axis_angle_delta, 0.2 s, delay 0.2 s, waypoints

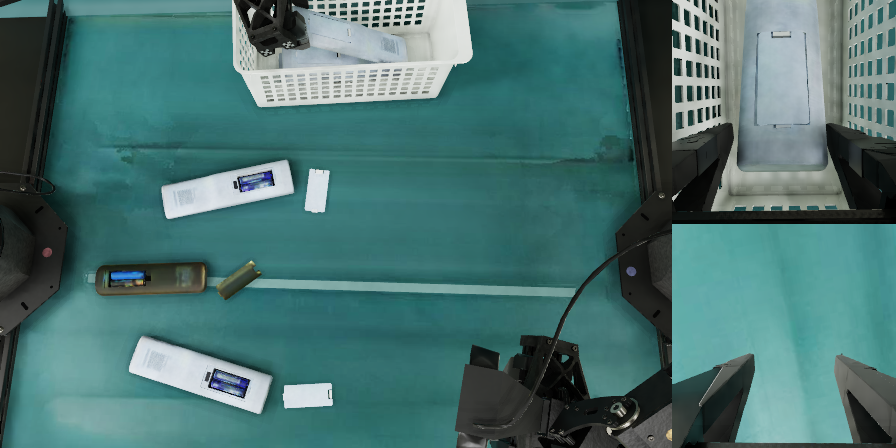R -182 -173 119, 6 29 -95, 98 -20 0, 39. L 294 53 122, 3 -45 -89, -100 -7 1, 49. Camera -164 3 809, 26 0 -96, 1 -100 0

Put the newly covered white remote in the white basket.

right position: -0.1 0.1 0.0; rotation: -0.33 0.93 0.15 0.4; gripper: 4.0
left position: -0.1 0.5 -2.8; rotation: 0.99 0.11 -0.01 9.4; gripper: 3.8
